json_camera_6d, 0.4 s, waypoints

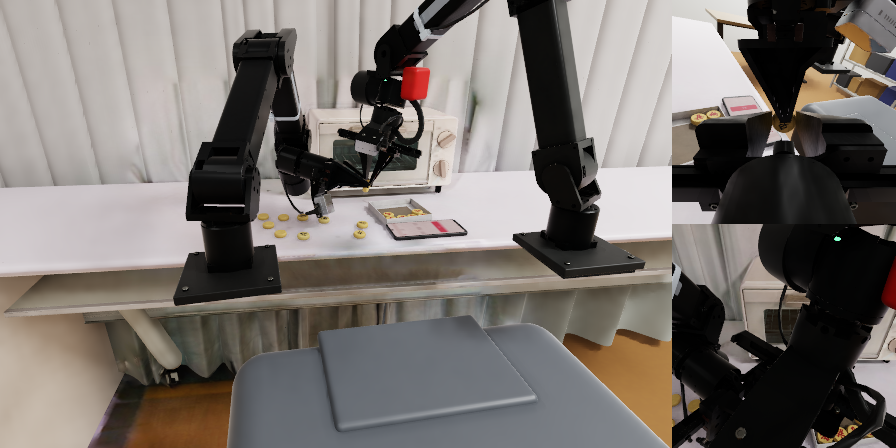R 66 -89 795, -26 94 24, 90 32 -28, 8. L 60 -84 798, 91 31 -28, -34 16 -93, 25. Camera 352, 0 -92 -40
{"right": {"position": [0.066, -0.089, 0.795], "rotation": [0.341, -0.149, 0.928, 0.905, 0.320, -0.282], "gripper": 0.008}, "left": {"position": [0.060, -0.084, 0.798], "rotation": [0.246, -0.936, -0.252, -0.345, 0.159, -0.925], "gripper": 0.025}}

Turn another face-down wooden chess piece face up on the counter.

{"right": {"position": [0.069, -0.092, 0.794], "rotation": [0.345, -0.155, 0.926, 0.905, 0.317, -0.284], "gripper": 0.023}, "left": {"position": [0.060, -0.084, 0.796], "rotation": [0.250, -0.939, -0.237, -0.348, 0.141, -0.927], "gripper": 0.021}}
